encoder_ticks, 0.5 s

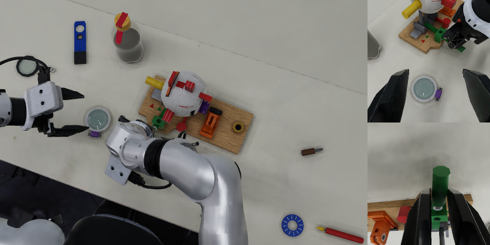R joints -111 1 110 16 15 18 55, 258 79 37, 25 -7 -96, 23 97 -1, 14. L joints -79 110 -102 -10 -70 -10 -47, 247 200 130, 39 -71 -58, -87 -49 1, 56. Camera 84 -55 941, 24 8 -97, 31 -95 0
785,2064,3303,2227,2217,2253,2678,14,1146,3301,889,1933,1247,1930,1508,56

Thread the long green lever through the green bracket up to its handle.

795,2053,3315,2269,2202,2201,2678,0,1146,3301,889,1933,1247,1930,1508,57
